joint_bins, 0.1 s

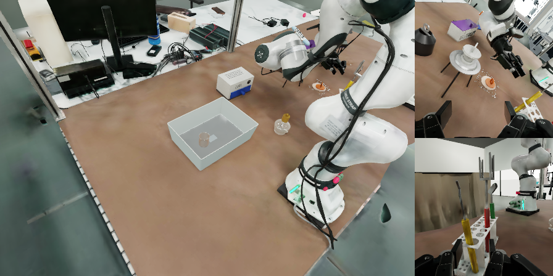R joints 14 40 9 -113 58 85 -151, 296 -140 149, -78 62 -8, 63 78 -3, 42. L joints -77 9 51 -140 -98 121 104, 418 140 207, 0 -89 -45, -81 -27 52, 78. Camera -57 1133 788, 48 -45 -76, -62 -78 7

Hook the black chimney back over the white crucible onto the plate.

123 131 134 127 127 128 125 121 128 128 128 128 128 128 128 224
